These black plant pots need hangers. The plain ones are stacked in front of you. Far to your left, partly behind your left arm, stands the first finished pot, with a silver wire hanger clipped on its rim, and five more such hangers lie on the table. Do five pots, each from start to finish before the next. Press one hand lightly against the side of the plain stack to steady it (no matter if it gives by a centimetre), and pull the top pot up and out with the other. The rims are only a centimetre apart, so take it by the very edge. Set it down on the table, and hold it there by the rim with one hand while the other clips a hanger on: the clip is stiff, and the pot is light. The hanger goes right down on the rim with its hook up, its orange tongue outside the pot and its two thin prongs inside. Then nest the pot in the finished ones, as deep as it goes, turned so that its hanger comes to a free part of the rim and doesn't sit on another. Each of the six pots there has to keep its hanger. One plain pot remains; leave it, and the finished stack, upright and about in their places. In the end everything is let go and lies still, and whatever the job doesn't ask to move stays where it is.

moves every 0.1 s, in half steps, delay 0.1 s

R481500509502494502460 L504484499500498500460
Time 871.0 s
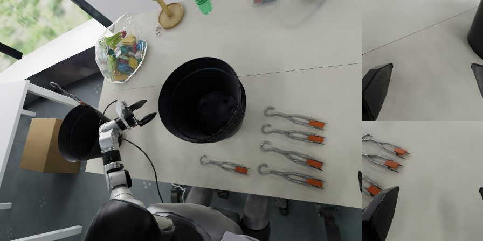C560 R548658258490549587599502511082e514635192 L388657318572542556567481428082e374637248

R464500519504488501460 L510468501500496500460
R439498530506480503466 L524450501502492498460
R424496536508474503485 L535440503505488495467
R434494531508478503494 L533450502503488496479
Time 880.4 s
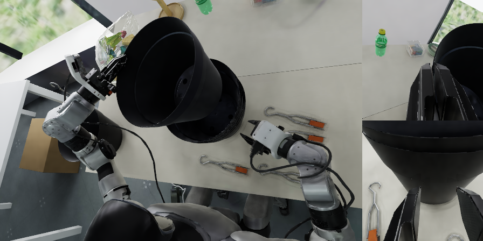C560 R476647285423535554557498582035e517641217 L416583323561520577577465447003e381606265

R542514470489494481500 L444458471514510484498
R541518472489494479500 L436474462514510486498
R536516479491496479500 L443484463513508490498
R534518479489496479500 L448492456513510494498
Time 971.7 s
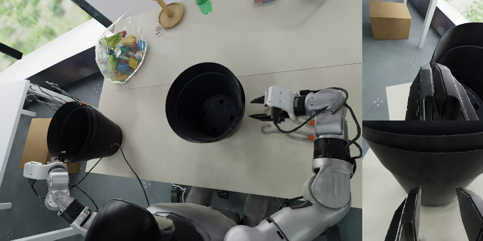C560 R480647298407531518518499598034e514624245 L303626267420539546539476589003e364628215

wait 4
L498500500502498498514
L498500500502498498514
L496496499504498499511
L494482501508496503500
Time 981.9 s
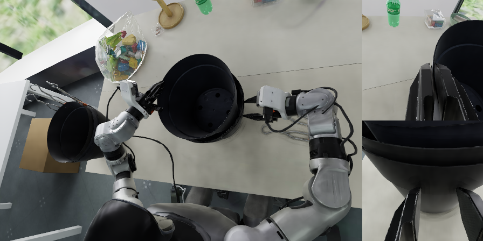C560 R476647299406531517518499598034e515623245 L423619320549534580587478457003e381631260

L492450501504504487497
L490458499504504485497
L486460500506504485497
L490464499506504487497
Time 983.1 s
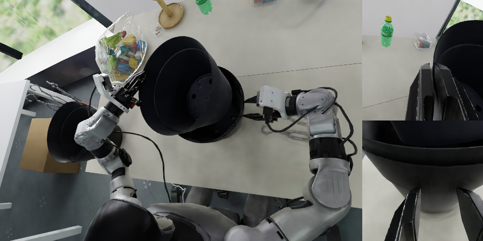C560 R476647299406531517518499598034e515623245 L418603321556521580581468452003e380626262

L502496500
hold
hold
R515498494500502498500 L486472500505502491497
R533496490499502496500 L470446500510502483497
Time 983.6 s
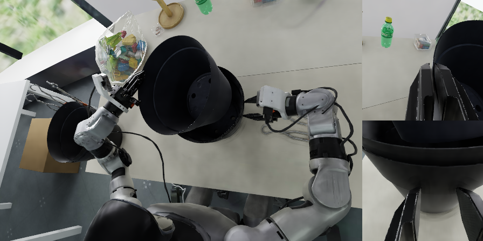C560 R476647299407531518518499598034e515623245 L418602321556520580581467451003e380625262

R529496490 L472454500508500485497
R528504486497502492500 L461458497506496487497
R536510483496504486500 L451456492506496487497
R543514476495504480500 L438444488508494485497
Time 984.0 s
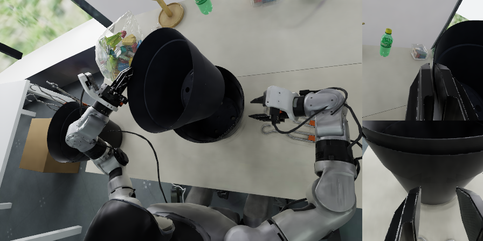C560 R481646298408535519520498598034e516622244 L412595321557511582578462451003e379623262

R526516480494502487500 L458462489507498489497
R522518481494502487500 L455474484505494493497
R519520479494502485500 L443480479503492496497
R529524478493504481500 L424476476503486496497
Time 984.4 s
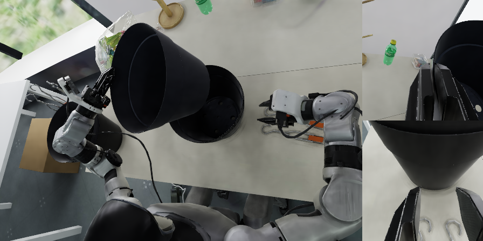C560 R486648295412543520521499598034e518620241 L403588319554504584578460452003e375620259

R518518483494502487500 L449484483501492496497
R516520484494504487500 L449494479502492498497
R520522483494504485500 L442502473500488502497
R525524478493504481500 L423502468499484504497
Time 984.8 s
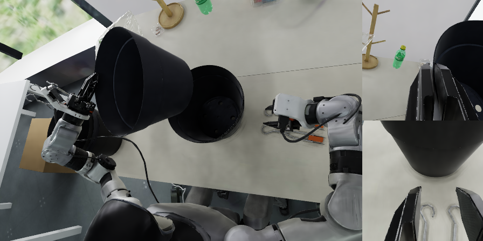C560 R490651292417551520523499597034e520618238 L392585315548502588580459457003e371619255

R516518484494502487500 L448498477500488502497e475494461
R518518483494504485500 L448506473498488502497e476498457
R518522485492504483500 L443510467498486502497
R526524482491504479500 L435504454501486504497
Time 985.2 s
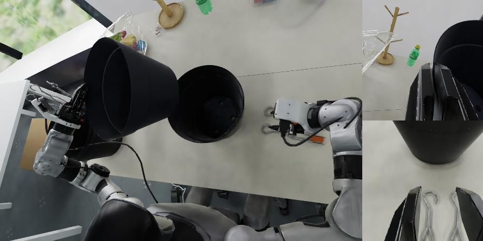C560 R493653290422560520524499597034e521616236 L381587311539504592585459466003e367619249

R517518488494504487500 L455504466501490504497
R520516487496504484500 L455516466497486504497e485506460
R520518487494504483500 L452526460495486507497e484512452
R526522482493504479500 L451524452495486509497
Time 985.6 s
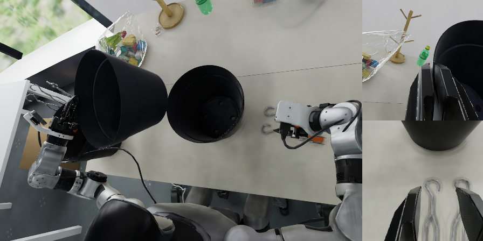C560 R496656288429567520526500596034e522614234 L372590305531507595588460474003e365620243

R526522484493504479500 L458516445501488508497
R530522484493504477500 L458534443495486509497
R527520488493504479500 L468538454491488507497e491518451
R527518488493504479500 L478538453491492509497
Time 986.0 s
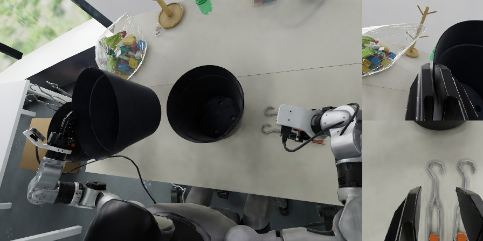C560 R500660286438576518528500596034e523613232 L363596296522511597591462483003e363623235

R527518488491504479500 L482542452493494509497
R529520488491504479500 L479552448489492511497
R531522490491504479500 L482562454486492514497
R531522490493504479500 L491566459484494516497
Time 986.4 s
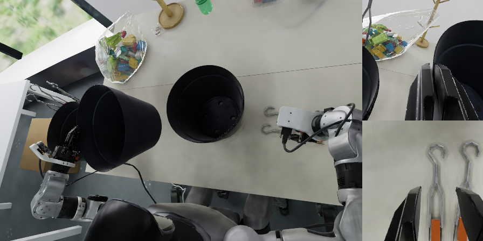C560 R504662284447584516529500596034e523611232 L359605287517517597593464490003e363628225

R531520490493504479500 L493574463482494517497
R523514491496502484500 L497552476486496514497
R525516493494504485500 L498556484484498514497
R527520492494504483500 L500568486482500515497e515510444
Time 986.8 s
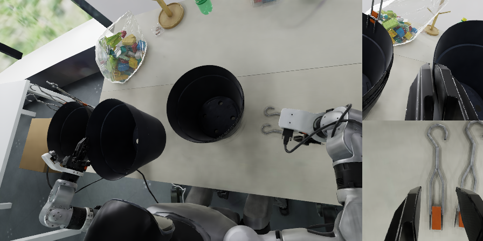C560 R508665283457589514531500595034e523611232 L358614281513525596595470495003e365633217

R529522492493504481500 L498586484476498517497e521510431
R521518493494502485500 L503560490484500514497
R516520496496500488500 L506542499491504511497
R514524496497500490500 L504544497493502507497
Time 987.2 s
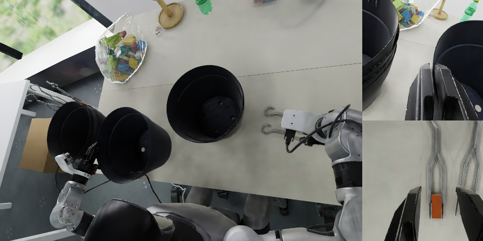C560 R512668282465593511532500595034e523611232 L358625279510534593597475498003e368635209

R514524496497502490500 L499548496491500507497e515500464
R515524494495502491500 L501542496491500507497e512496466
R515522494495502493500 L502532498493502505497
R513518494495502495500 L502526498495502505497
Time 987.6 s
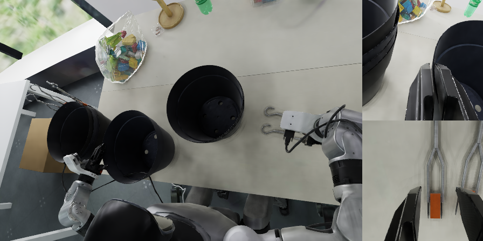C560 R513671282469595510531500595034e522612233 L358632279510537592597478499003e371636205

R511516494497502494500 L499524496495500505497
R509516493 L499526494493500505497
R509516493497502494500 L501524494492500503497
R509516493496502497500 L501524494492500503497
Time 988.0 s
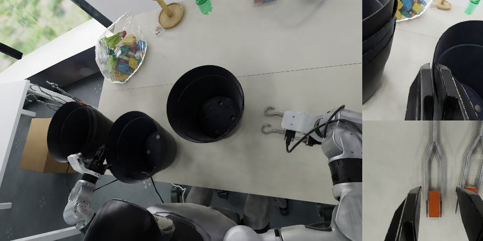C560 R514673282472595510532499595034e522613234 L358635279510537592598479498003e372638204

R507512493 L499518494494500503497
R505508495 L499514494494500503497
R507506493 L499508494
R507506493 L499508494
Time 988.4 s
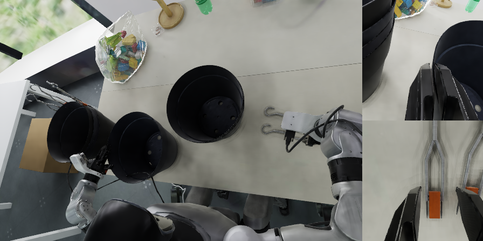C560 R515674282473596510532500595034e522613234 L358637279510538592598479498003e373638204

R505506493 L499508494
R505506493 L497508492494500503497
R505504495 L499508494
R504502497 L499508496
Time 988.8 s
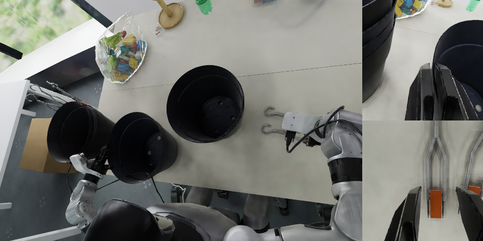C560 R515674282473596509532500595034e522613234 L358637279509538592598480498003e373638203

L500506498
L500506498
L500506498
L500506498
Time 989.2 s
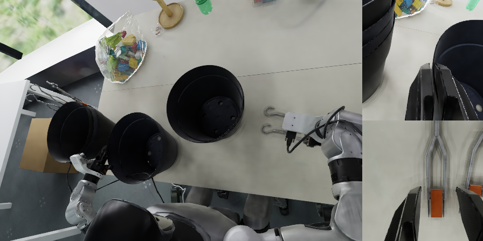C560 R515675281473596509533501595034e522613234 L358637279510539592598480498003e373637203

L500506498
L500504498
L500504498
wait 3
R498508500502498498500
R498518498502496498500
R496524501
R494528501500494500500
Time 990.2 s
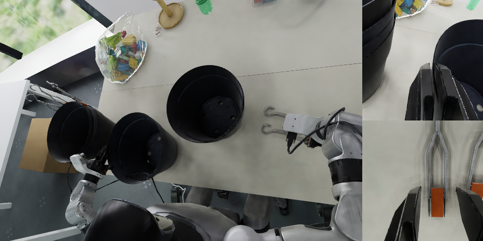C560 R516676281474596509532500595034e522614234 L358637279509539592598481498003e373637203

R494524501
R498520500
R498510500
R496506501
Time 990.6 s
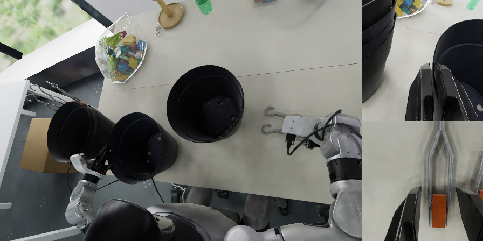C560 R515680281474596508531500595034e522616235 L358637279509539592598481498003e373637203

R498504500500498500466
R498504500500498500466
R498504500500498502478
R496504499500500502478
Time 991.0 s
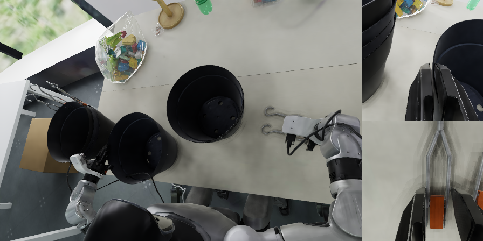C560 R515680281474596509530500595023e522616235 L358637279509539592598481498003e373637203

R496502499498500500478
R494486497499498504490
R491470495501498508490
R478454487505492522490
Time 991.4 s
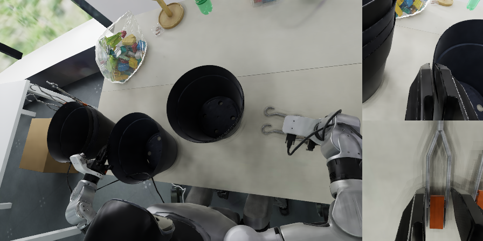C560 R516679281474596508530500595023e522615234 L358637279509539592598481498003e373637203

R464444487511488535490
R452450484514486545490
R447460483514484547490
R443464483514486547490
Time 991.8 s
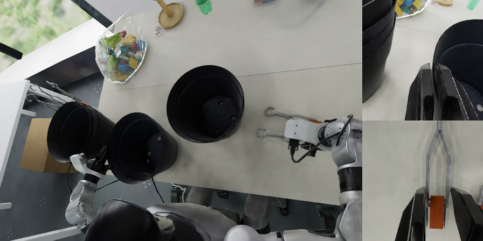C560 R510673277456590509525502597023e523614230 L358637279509539592598481498003e373637203

R443466483516486546490
R445468481514490547490
R441468480514490547490
R435466480514492547490
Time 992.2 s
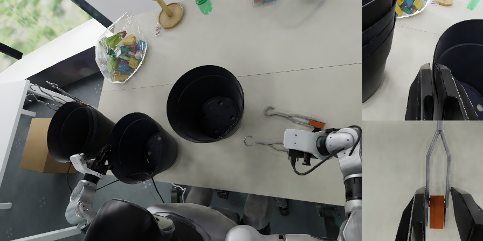C560 R501670272434574510517503598023e524615227 L358637279509539592598481498003e373637203

R431464479516492546490
R422462478516494546490
R420460478516496546490
R444466487512498533490
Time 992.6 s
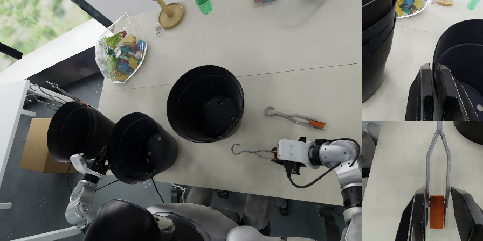C560 R488667267416554510513501599023e524617224 L358637279509539592598481498003e373637203

R444466489512498531490
R436466486510500533490
R437468484508500531490
R431464485508500531490
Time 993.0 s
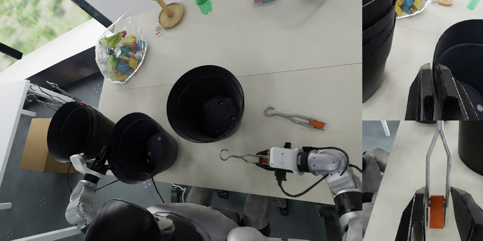C560 R478662264408538512513498599023e525618222 L358637279509539592598481498003e373637203

R427462485508502533490e498522486
R427464483508502533490e498526486
R428458487510502531490
R426454492512502529490
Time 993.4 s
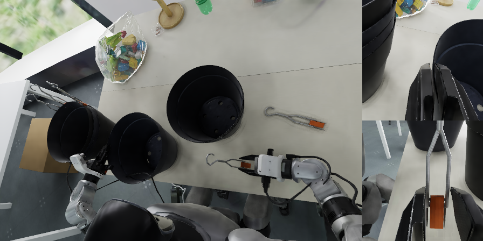C560 R466657262403520516516498599023e524622220 L358637279509539592598481498003e373637203

R426456488510502531490
R426454488508502531490
R424452490506502531490
R426452490504502530490
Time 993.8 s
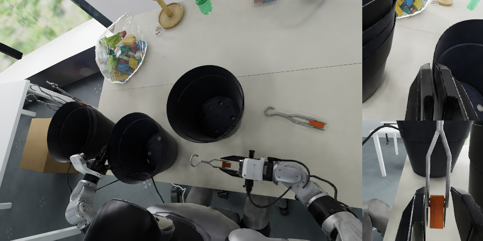C560 R454650262402502519519495598023e523627221 L358637279509539592598481498003e373637203

R416446493504504534490
R404434495507506539490
R395424498508506543490e445586523
R397420502508506543490e429588528
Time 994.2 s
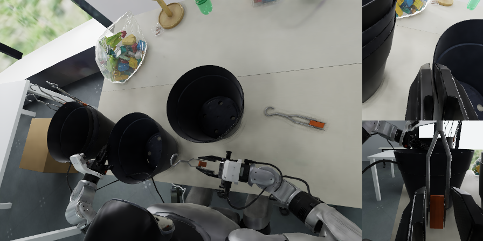C560 R438641262405480523524497597023e517637224 L358637279509539592598481498003e373637203

R404416509508508541490
R407414512509510541490
R425428510508508531490
R441446508505506524490
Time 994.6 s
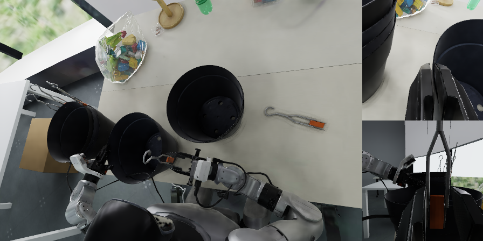C560 R421626265415455527530500595023e504651230 L358637279509539592598481498003e373637203

R470474502504504512490
R485484494503500506490
R497494490
R498492488
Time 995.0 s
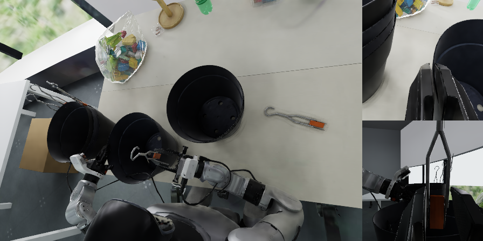C560 R416622267419450530534501594023e496654233 L358637279509539592598481498003e373637203

R498488488503496504490
R498488488503496504490
R498488488503496504490
R499492492
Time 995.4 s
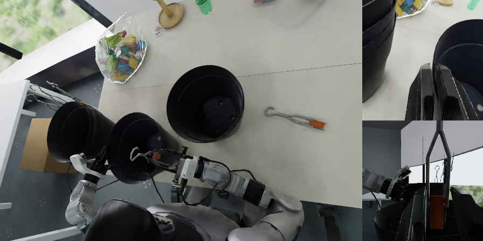C560 R416622266418450529533500594023e496654233 L358637279509539592598481498003e373637203

R499494496
R500496498
hold
hold
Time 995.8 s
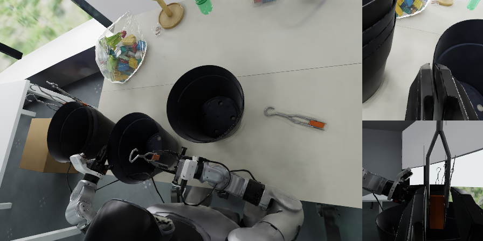C560 R416621266419449528533500594023e496654233 L358637279509539592598481498003e373637203

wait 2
R500508500504500497490
R498516498507498493490
R496524501505500493490
R495530505501500494490
R499528504
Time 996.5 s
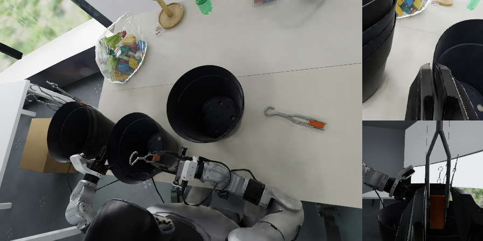C560 R415623265418450526532497595023e496654233 L358637279509539592598481498003e373637203

R502528502
R504528501
R504530501
R501534504
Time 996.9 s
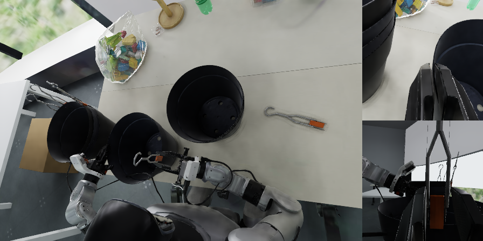C560 R416626265418449525531496595023e495655232 L358637279509539592598481498003e373637203

R497540506
R495540507497502494490
R495540507497502494490
R495534505495502493490
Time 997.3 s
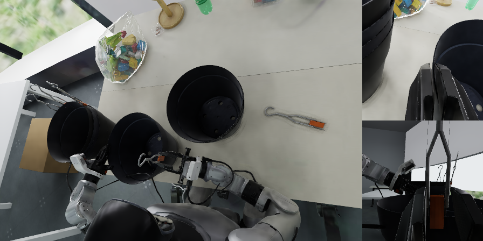C560 R416628265419447525532496595023e494656231 L358637279510539592598480497003e373637203

R493540507495502491490
R491542507493500491490
R489546508492500489490
R489544508492500489490
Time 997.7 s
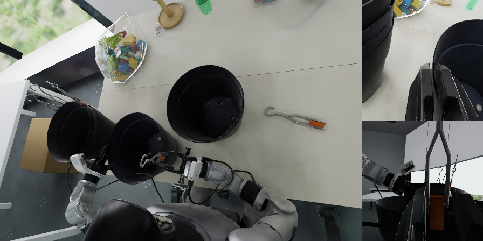C560 R416629265420445524532495595023e492656231 L358637279510539592598481498003e373637203

R493536505492502489490
R495532505493502491490
R494526503495500491490
R494526503495500491490
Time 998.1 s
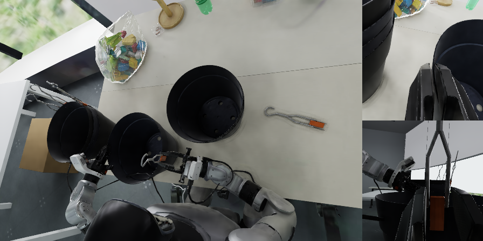C560 R415631266419446525532495595023e491656230 L358637279510539592598481498003e373637203

R495528505493500491490
R495522505495500493490
R494520503495500493490
R496518503495500493490
